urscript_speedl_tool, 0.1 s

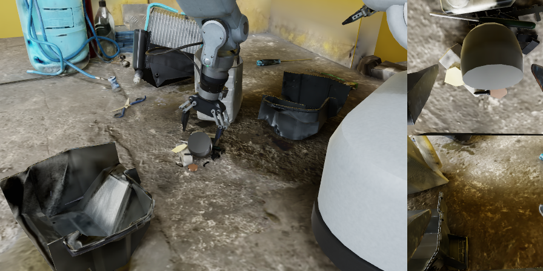R 449 241 1178, -69 61 40, 51 2 86, 101. L -10 464 831, -19 97 11, 88 22 -42, 88. Camera 527, 0 48 87, 100 0 0

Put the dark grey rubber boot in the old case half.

speedl(in_tool([0.000, 0.000, 0.000, 0.00, 0.00, 0.00]), a=5) # right
rq_move(0) # right
speedl(in_tool([0.001, 0.008, 0.030, 0.04, -0.05, 0.00]), a=5) # left
rq_move(34) # left
